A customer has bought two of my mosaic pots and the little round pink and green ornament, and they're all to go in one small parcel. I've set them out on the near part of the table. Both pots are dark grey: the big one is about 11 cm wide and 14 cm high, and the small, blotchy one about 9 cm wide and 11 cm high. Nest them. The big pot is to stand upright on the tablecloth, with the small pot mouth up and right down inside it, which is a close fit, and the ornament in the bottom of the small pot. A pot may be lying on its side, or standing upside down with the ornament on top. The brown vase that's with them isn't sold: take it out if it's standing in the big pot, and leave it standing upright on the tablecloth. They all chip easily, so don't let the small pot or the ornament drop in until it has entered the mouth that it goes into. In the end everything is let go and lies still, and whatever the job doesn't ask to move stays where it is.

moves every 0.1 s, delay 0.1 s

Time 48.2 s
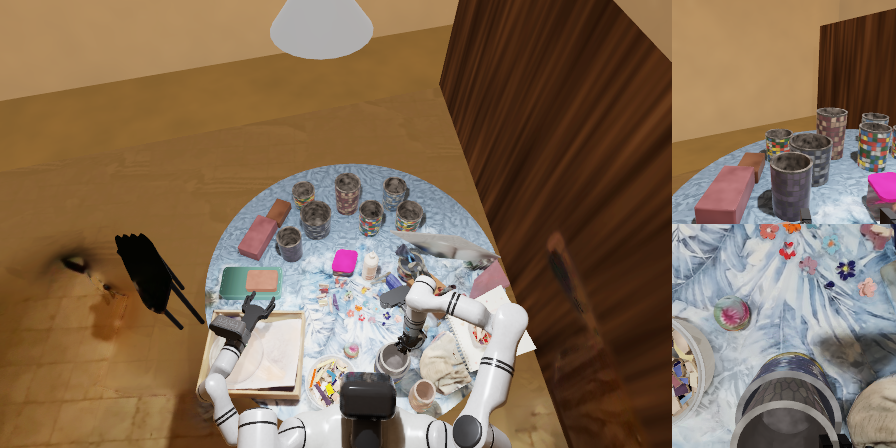C556 R547817339499599484590508543008e593726327 L432802380528528592596499471062e439793262

R499507500
R499506500
R499507500
R499508500
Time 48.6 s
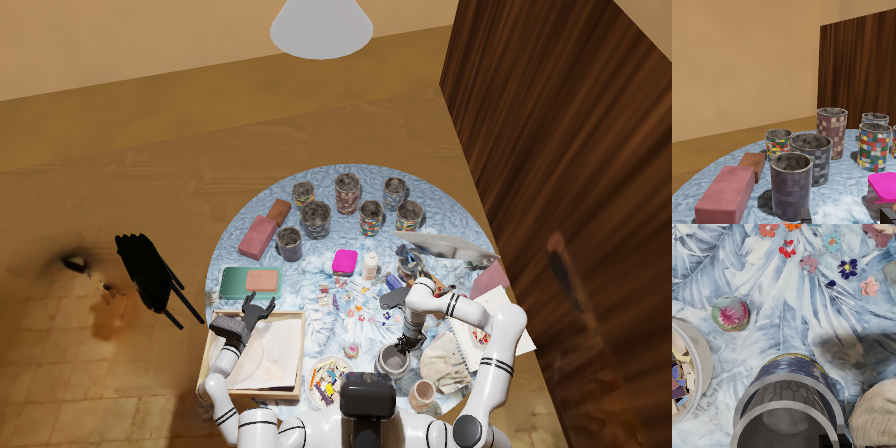C556 R547820339498599484590509543008e593727328 L432802380528528592596499471062e439793262

R499507500
R499506501
R499507500
R500506500
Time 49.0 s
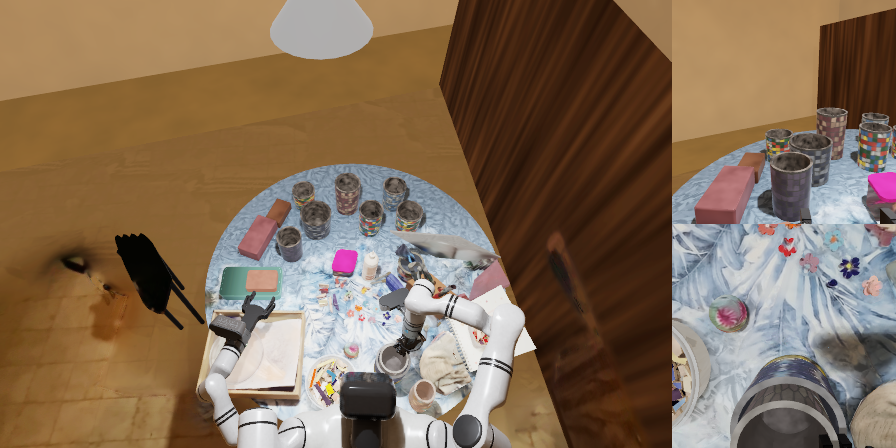C556 R546822339498599484590509543008e593729328 L432802380528528592596499471062e439793262

R500505500
R499506500
R499504500
hold
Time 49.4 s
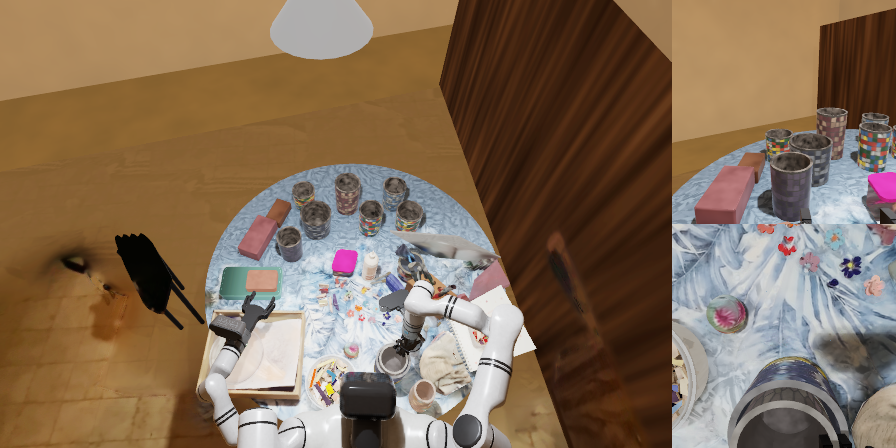C556 R546824339498599484590509543008e592730328 L432802380528528592596499471062e439793262

hold
hold
R500501500500500500517
R500501500500500500517
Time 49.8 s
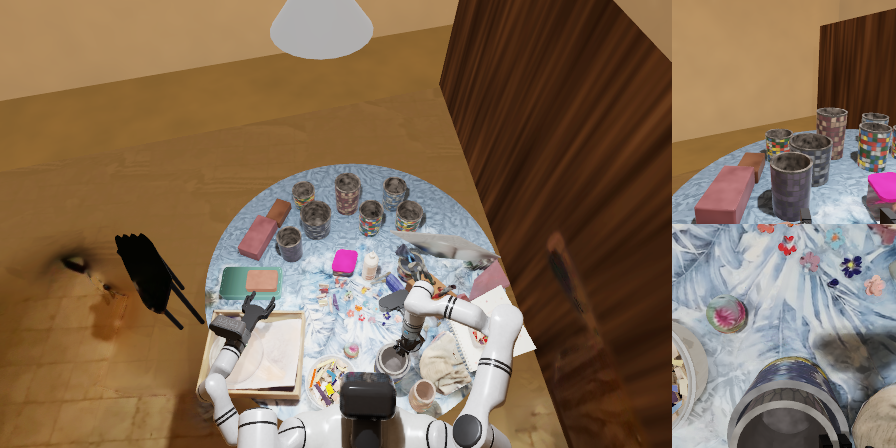C556 R546824339498599484590509543009e592730328 L432802380528528592596499471062e439793262

R500501500500500500513
hold
hold
hold
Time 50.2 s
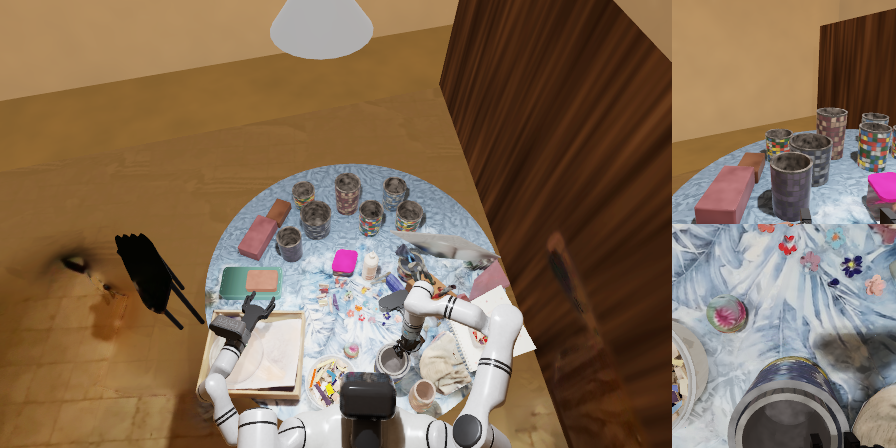C556 R546824339498599484590509543023e592730328 L432802380528528592596499471062e439793262

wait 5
R496489501500502500500
R491478501500504500500
R478481505502509499539
R469491506504514498539
R476497503503508499526
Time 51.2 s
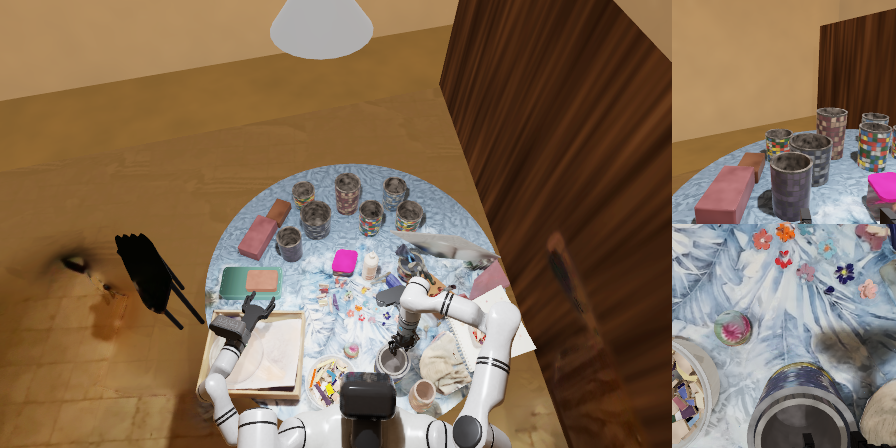C556 R541819340498599485595507532044e589727329 L432802380528528592596499471062e439793262

R475497504503508499508
R469497505503514498500
R474497503502508500500
R475498503502508499500
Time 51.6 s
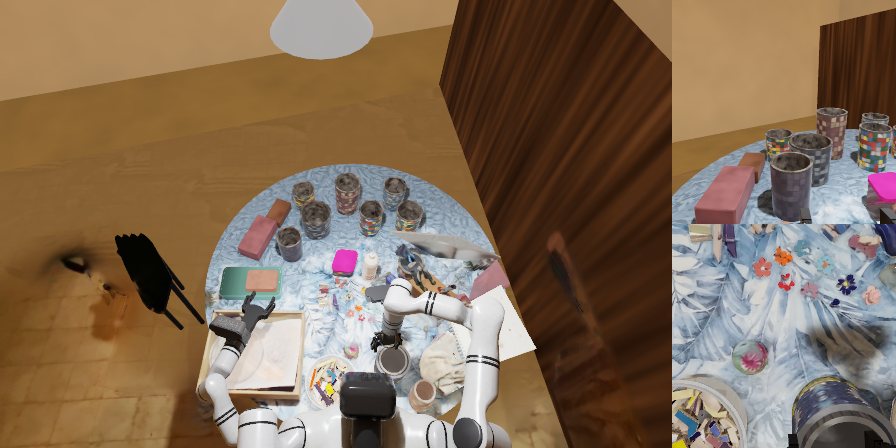C556 R530818342497599490599504516060e580726332 L432802380528528592596499471062e439793262

R470498506503514498500
R475498502503507499500
R477505502503507499500
R471510505503513498500e470511501
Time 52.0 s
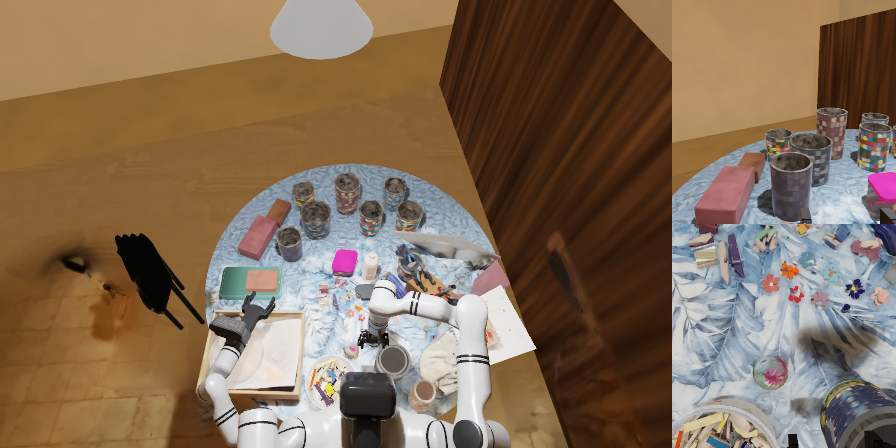C556 R520818344498600494600502501060e571726333 L432802380528528592596499471062e439793262

R474508503502509499500e474510501
R481517499501505499500
R482526502502507499500
R480528500502507499500
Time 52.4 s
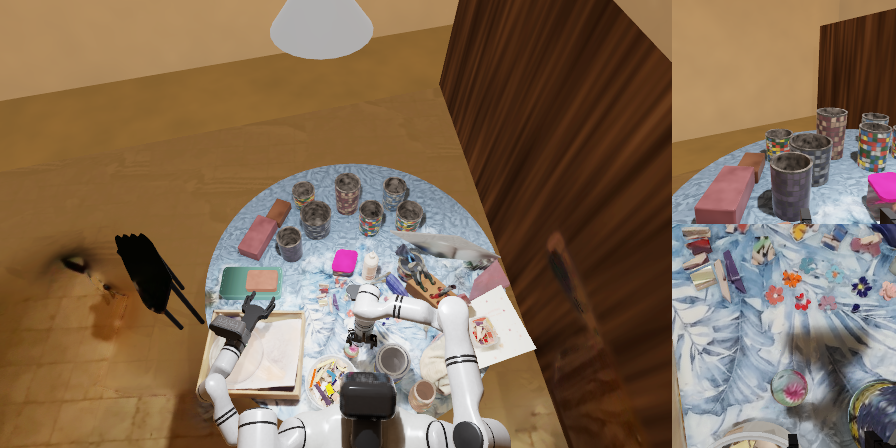C556 R511824346499600497599501486060e561731333 L432802380528528592596499471062e439793262

R485528500501505499500
R490527499501502499500
R493524499501502500500
R494520498
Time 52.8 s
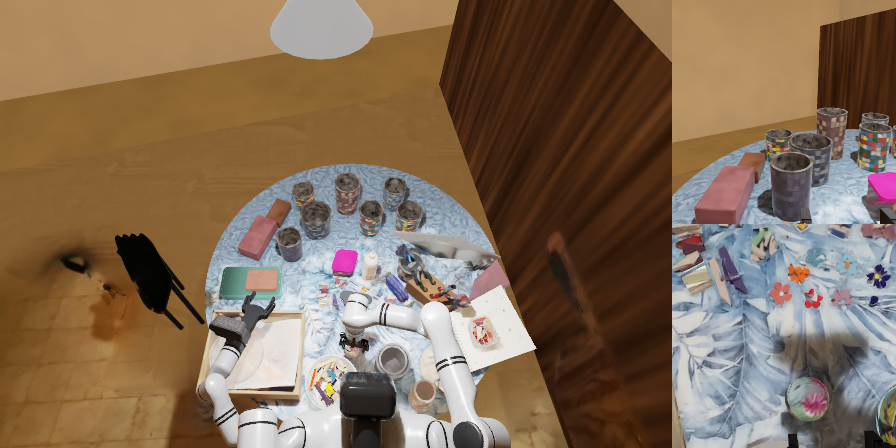C556 R506835347500600499598500480060e554737332 L432802380528528592596499471062e439793262

R497514499
R497511499500501500500
R497509500
R498508499
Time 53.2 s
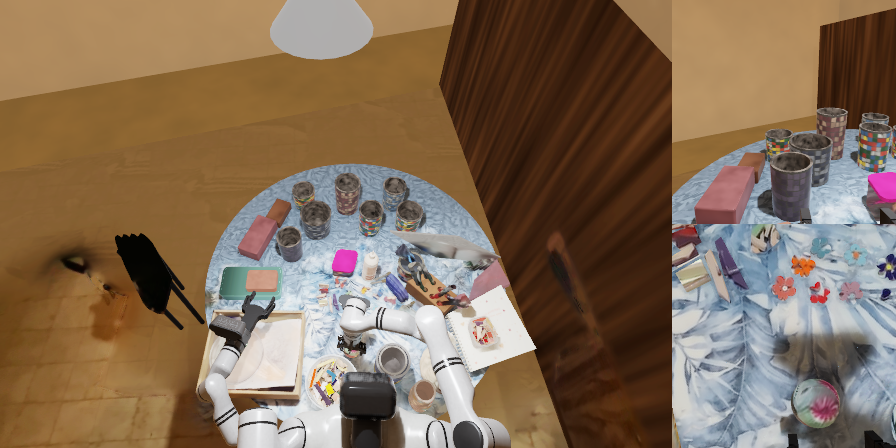C556 R504841347500600500598500478060e552741331 L432802380528528592596499471062e439793262

R498508499500501500500
R498508500
R498507500
R498507500500501500500
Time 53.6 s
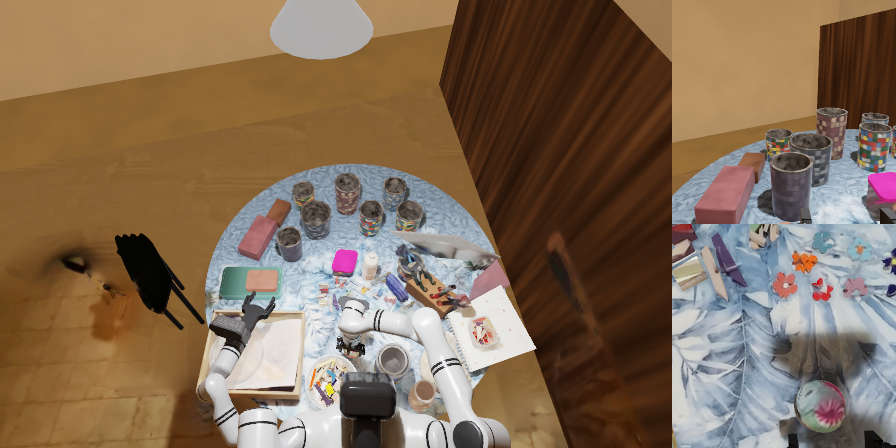C556 R503844347500600500597500477060e550743330 L432802380528528592596499471062e439793262

R499505499
R499502499
hold
hold
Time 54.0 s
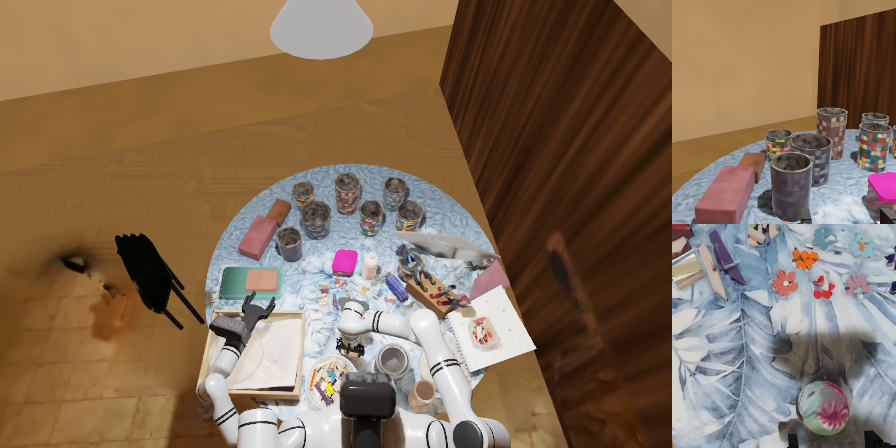C556 R503846347500600500597500476060e550744330 L432802380528528592596499471062e439793262

hold
R500501502
R501503505
R500503505
R500504503
R500504503
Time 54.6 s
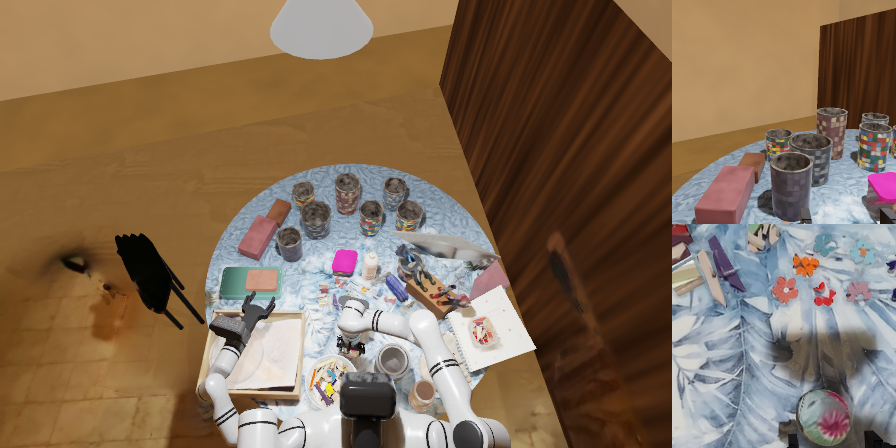C556 R504847349500600500597500476060e549745330 L432802380528528592596499471062e439793262

R500503503
R500504503
R499505503
R499505503
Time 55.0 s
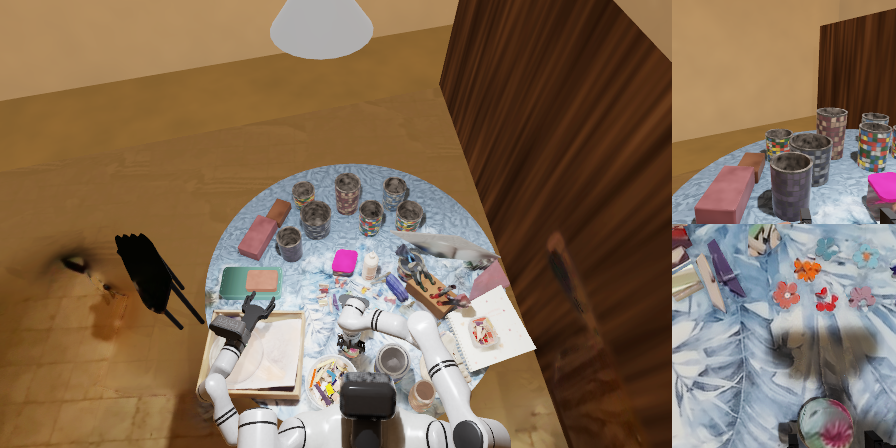C556 R504849351500600500597500476060e548746329 L432802380528528592596499471062e439793262

R499505501
R499506501
R500506501
R500506499
